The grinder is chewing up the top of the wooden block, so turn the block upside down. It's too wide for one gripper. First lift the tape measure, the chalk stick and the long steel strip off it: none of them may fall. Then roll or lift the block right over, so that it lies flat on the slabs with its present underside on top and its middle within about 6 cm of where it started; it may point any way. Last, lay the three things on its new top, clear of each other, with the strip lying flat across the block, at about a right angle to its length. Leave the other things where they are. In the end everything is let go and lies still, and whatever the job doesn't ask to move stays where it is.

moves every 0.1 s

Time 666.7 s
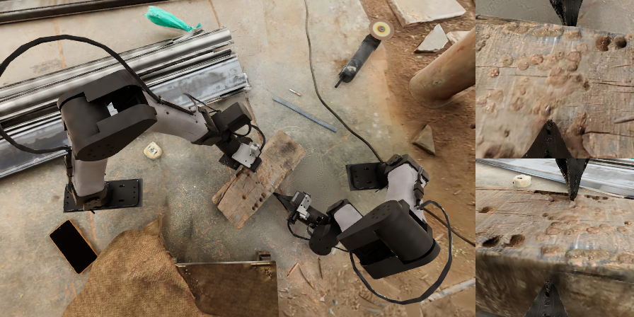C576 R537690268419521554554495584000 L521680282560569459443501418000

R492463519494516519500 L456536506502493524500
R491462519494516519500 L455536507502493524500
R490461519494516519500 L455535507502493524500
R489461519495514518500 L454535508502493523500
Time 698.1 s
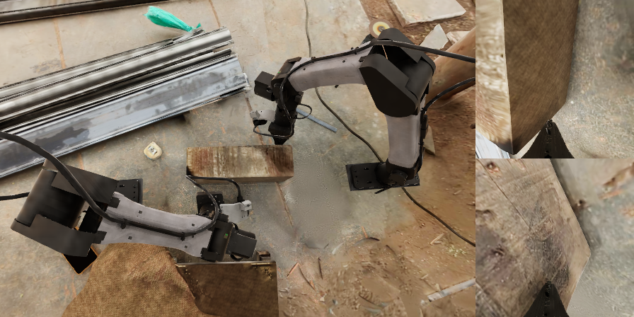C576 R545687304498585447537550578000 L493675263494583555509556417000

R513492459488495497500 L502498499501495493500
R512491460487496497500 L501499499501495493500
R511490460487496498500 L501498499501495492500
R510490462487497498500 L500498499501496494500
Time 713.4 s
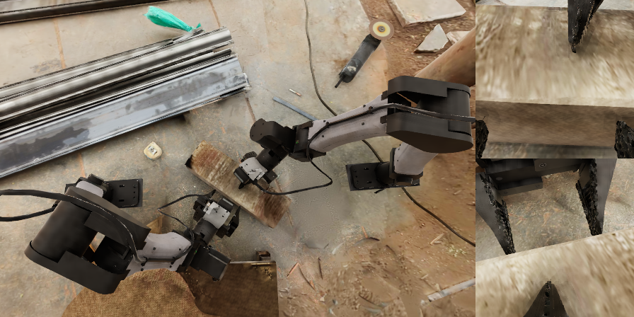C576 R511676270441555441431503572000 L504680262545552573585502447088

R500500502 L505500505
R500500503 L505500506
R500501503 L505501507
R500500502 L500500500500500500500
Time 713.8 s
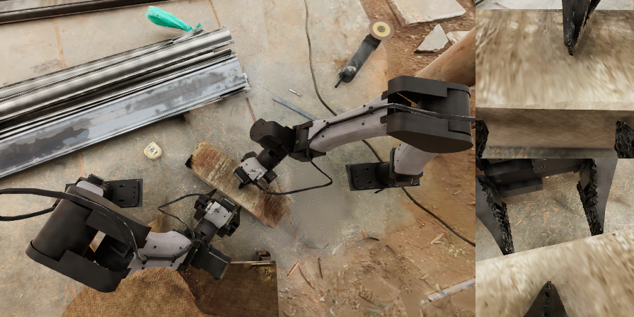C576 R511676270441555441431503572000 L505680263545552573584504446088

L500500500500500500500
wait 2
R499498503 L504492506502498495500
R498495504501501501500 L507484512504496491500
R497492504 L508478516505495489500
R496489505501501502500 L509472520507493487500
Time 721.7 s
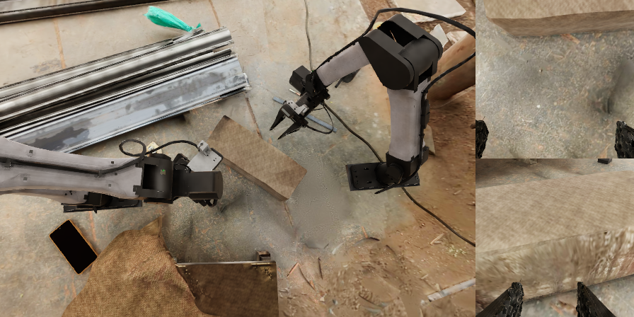C576 R539685315431535437433502574041 L486666278516595526580503440088

R503454508503513485511 L473503514496501504500
R502464509503512488506 L478503510496502504500
R506478512501514485500 L477504510495503504500
R512492512500516481500 L475504511495504505500
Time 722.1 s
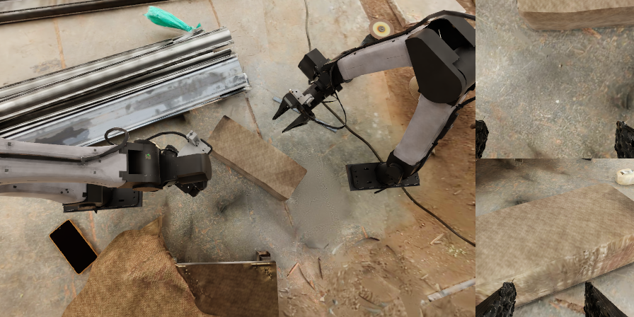C576 R540672317429543445440504580049 L479666282514596523580503440088

R518497514500518477500 L468505515494503505500
R520495520502519478500 L466504515493504506500
R521498522503520478500 L466505514493505506500
R524502519502521476500 L467505513492506506500
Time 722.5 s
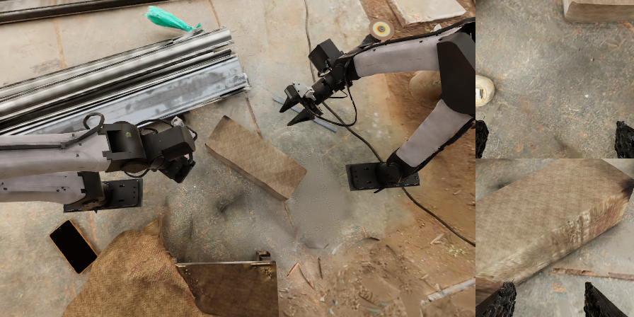C576 R545671323430558457456513589049 L469667290509598519581503442088

R526504516501521475500 L467506512492507506500
R526504516500521475500 L467506512492507506500
R528504517500521475500 L467506511492507505500
R529503517501521475500 L467505511492507505500
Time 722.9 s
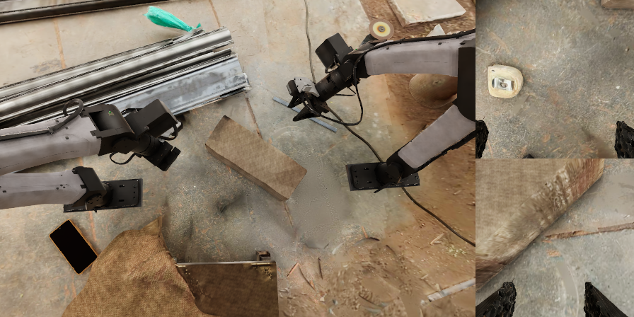C576 R551672327439573470476519595049 L457668296504599512581504442088

R528501519502521476500 L468505511492508505500
R526498522503521476500 L469504511491508505500
R525495525504522477500 L470506511491508504500
R525494526505522477500 L471508511491508504500
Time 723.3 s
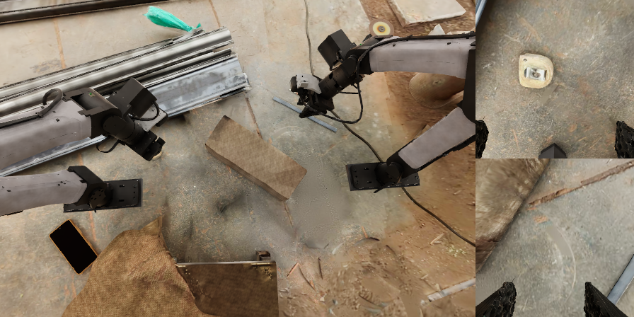C576 R560674332455587481501522597049 L444670302499600505581504441088

R526493525506522477500 L477513511492508504500
R527493525506521477500 L482517510493508503500
R527493525506521477500 L491522508495507501500
R527494525506521477500 L498525508497506499500
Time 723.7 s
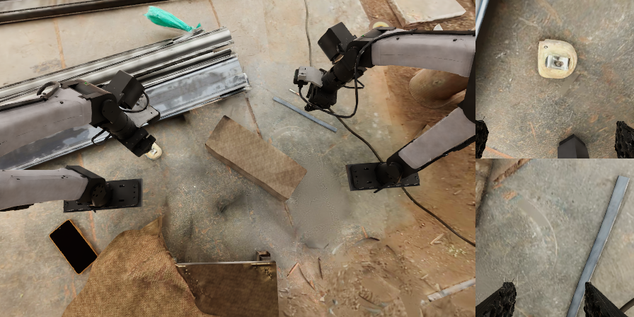C576 R567672337472595490523516596049 L437675304495600498578503438088

R528501523505521476500 L502528506499504498500
R529509522504521475500 L504530504500503498500
R526525517503519478500 L505530504
R522536514503515481500 L506530506
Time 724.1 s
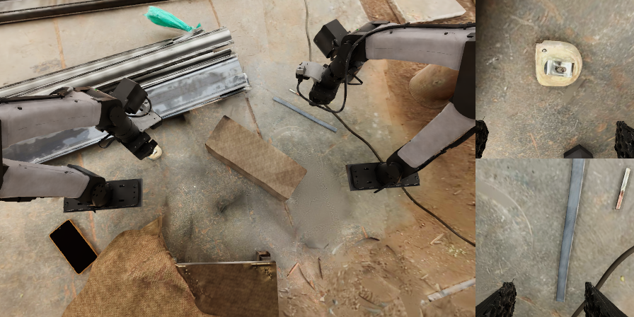C576 R572675342488599495540509591049 L436682304494600496577502436088

R516528511504511487500 L506522507
R509529512506507493500 L507520507
R505529511507505496500 L506519506
R504533509505503497500 L505520503
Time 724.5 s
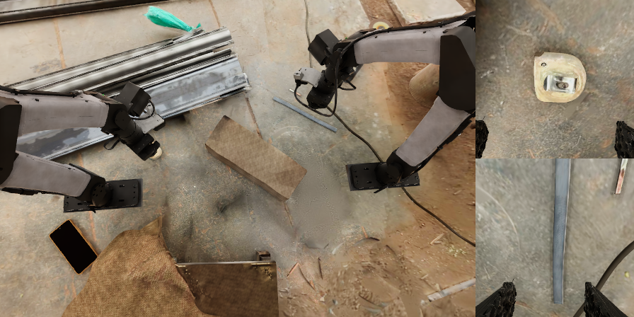C576 R576684342497600495547506588049 L437688305495600497576502435088

R503526508505503497500 L504516502
R502521509505502498500 L504514503
R501518510506502499500 L504513502
R502519508505502498500 L503514500
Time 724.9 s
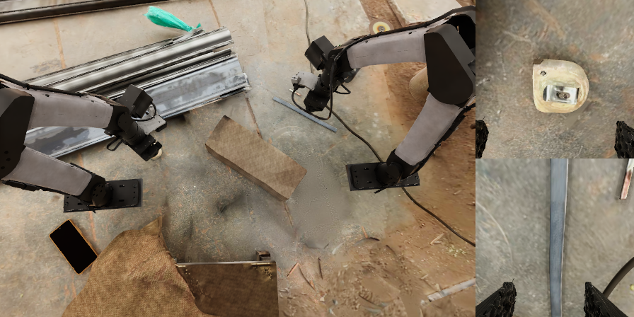C576 R576690343497600496547505588049 L437691305495600498576502435088

R504519505504502498500 L502513499
R504517505504502498500 L502512500
R503515506504502498500 L502511499
R503515505504502498500 L502511499
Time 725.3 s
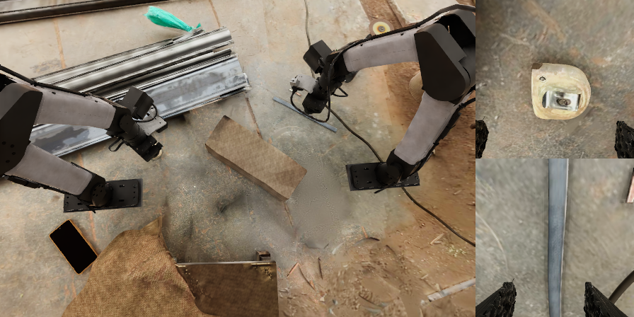C576 R576693343497600496547505588049 L437693306496600499576502435088

R503515505504502498500 L502511498
R504513504504502498500 L501510498
R504511504504502498500 L501508498
R504508504503502497500 L501507498
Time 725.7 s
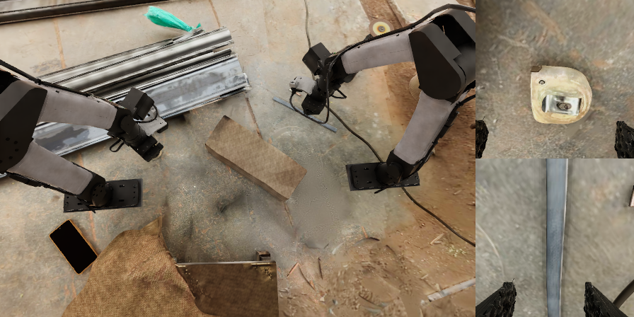C576 R576696344496600496547505588049 L437694306496600499576503435088

R504507504503502497500 L501507497
R504506504503502497500 L501507497
R504505505503502498500 L501507497
R503505505504502498500 L501506496
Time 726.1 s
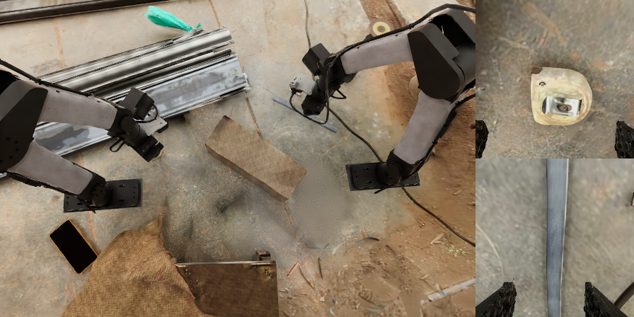C576 R576696343496600496548505588049 L437694306496600499576503435088

R503505505504502498500 L501506496
R503505504503501497500 L501506496
R504505504503502497500 L501506497
R504505504503502497500 L501506497
R504505504503502497500 L501506497
R504505504503502497500 L501506497
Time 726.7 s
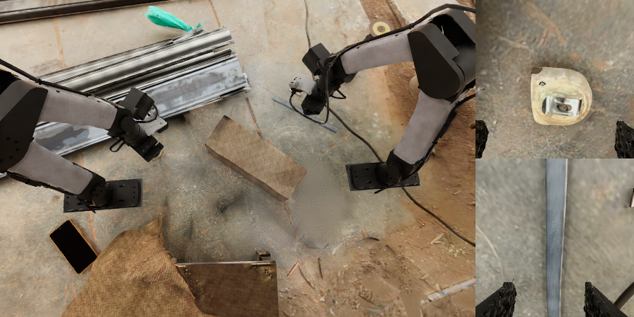C576 R576696344496600496548505588049 L437694306496600499576503435088

R504505504503502497500 L501506497
R503504504503501498500 L501505497
R502503502 L501503498
R501502501 L501501499
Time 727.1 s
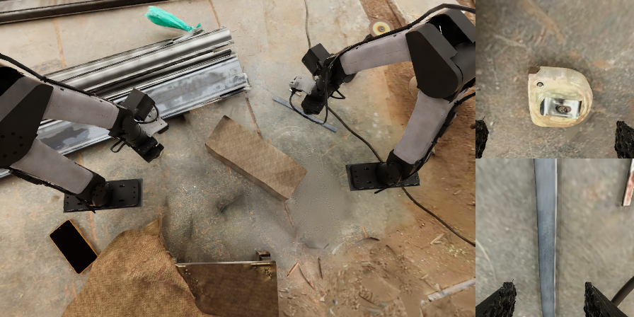C576 R576697345498600499549502587049 L437696305496600498576502435088

R501502499
R501501499
R501501499
R501501498
R501501498
R501501499
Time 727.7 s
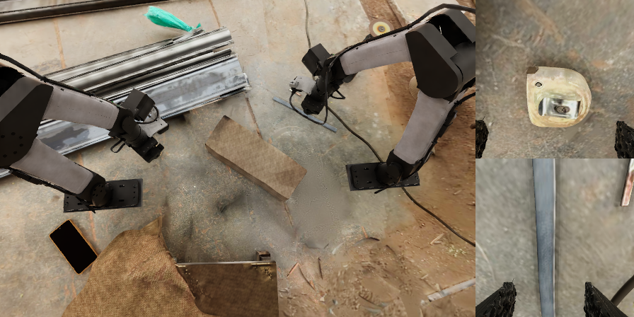C576 R576697345498600499549502587049 L438696305496600498576501435088

R501501499
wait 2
R501504498 L500503500
R500507498 L500506499
R500508498 L500506499
R499509498 L501506500
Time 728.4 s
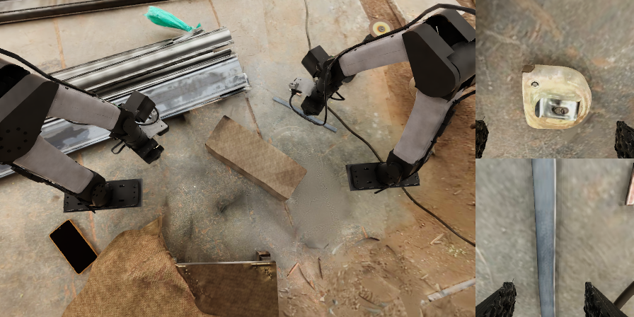C576 R577699344499600499549502587049 L437697304496600496576501435088

R499508499 L501507502
R498508499 L501507502
R498508499 L501507502
R498509498 L502507503
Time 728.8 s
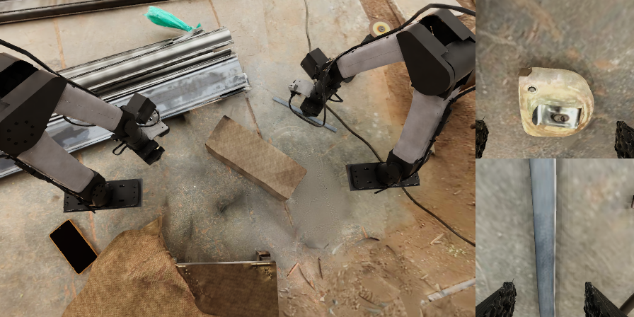C576 R577701344499600499549502587049 L437700304496600496576501435088

R498508498 L502506503
R498508498 L501507502
R498508499 L501507502
R498507499 L501507502
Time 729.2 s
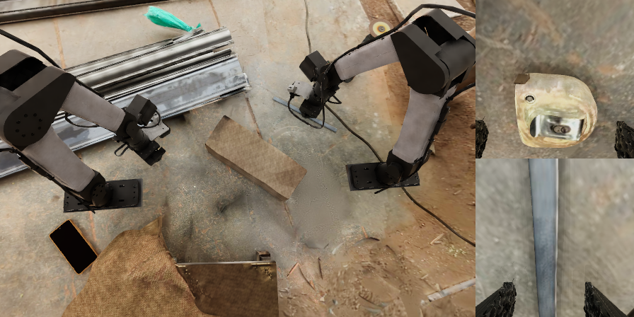C576 R577704344499600499549502587049 L437702304496600496576501435088

R498508499 L501507502
R498509499 L502507503
R498508499 L501507503
R498508499 L501507503
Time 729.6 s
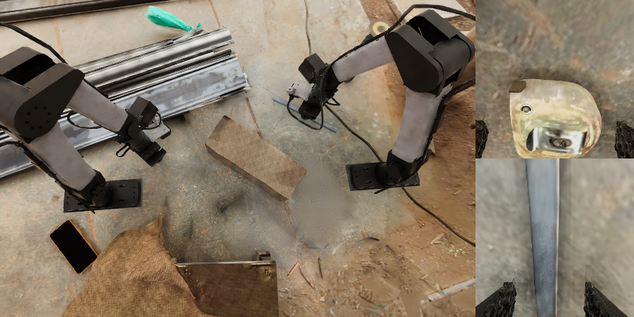C576 R577706344499600499549502587049 L437705304496600496576501436088

R498508499 L501508503
R498508499 L501507502
R499509498 L501507502
R499509498 L501507503
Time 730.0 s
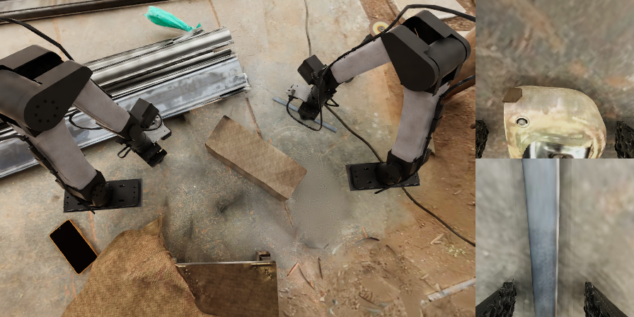C576 R577708344499600499549501587049 L437707304496600496576501436088

R500500500 L500500500500500500500
L500500500
R500499500 L500499500
R499498501 L501498501
R499497500 L501497500
R499497500 L501497500
R499496500 L501496500
R499496500 L501495500
R499496500 L501494500
R499496500 L501494500
R499498500501500500460 L501494500500500500460
R499501500501500500460 L501493500500500500460
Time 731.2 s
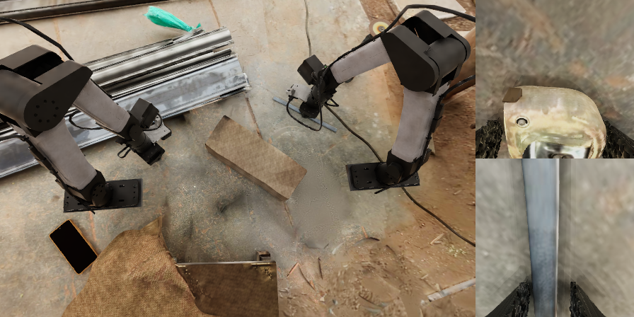C576 R577708344499600499549501587023 L437707304496600496576500436060

R499501500500500500470 L501493500500500500460
R499501500500500500485 L501494500501500500460
R499500500501500501485 L501494501501500500460
R499501500500500500485 L501494501501500500460
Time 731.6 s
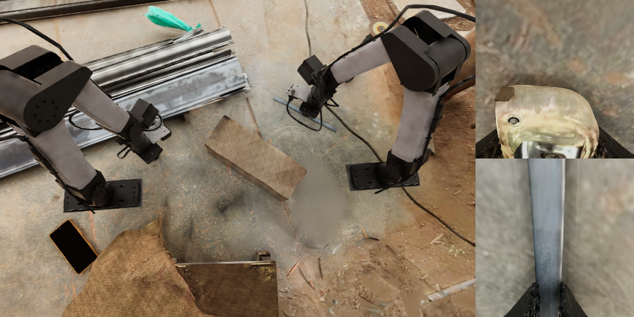C576 R577708344499600499549501587015 L437707303496600496576500436051

R499487500500499500490 L501486502
R499473500501497501490 L501478502
R499451500500495501490 L501462501
R499430500501492501490 L500452499
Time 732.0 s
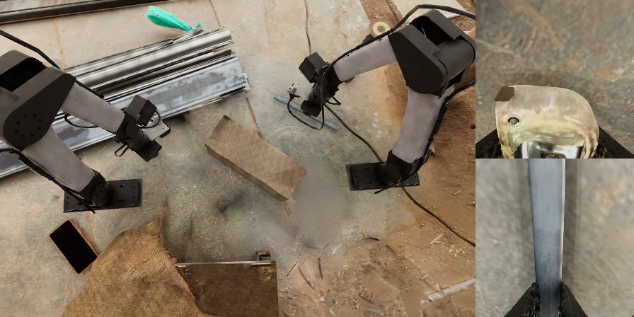C576 R577702344499600500548501588015 L438700305497600499576501435051

R499419500500490500490 L499446496498499501490
R500417499499489499490 L499445495497498502490
R497427490498484499490 L499444494496498502490
R496435478498479498490 L498444492495498502490
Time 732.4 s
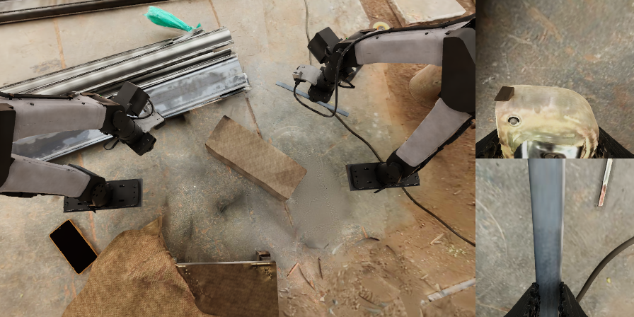C576 R575682346496600502542499591015 L438687306498600501576502436051

R492455464497475497490 L505446492495497502490
R488469460497473498490 L513449492496497502490
R491480472498480499490 L512462492496497502490
R492486472499481499490 L521473493497496502490
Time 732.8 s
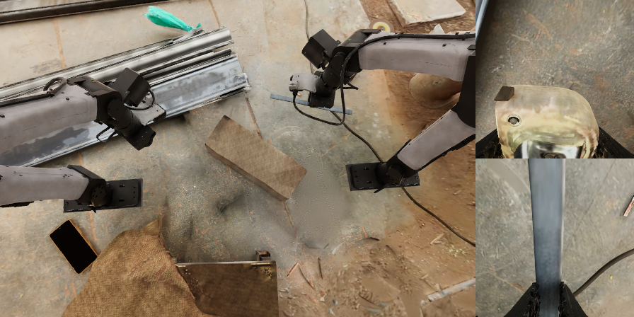C576 R570673336498600500518500598015 L442673306497600498577501436051

R492489468499479499490 L530481495498494502490
R493490471499482500490 L530485499500494501490
R491489470500480500490 L534489503500493501490
R490489470500480501490 L536491504501491500490
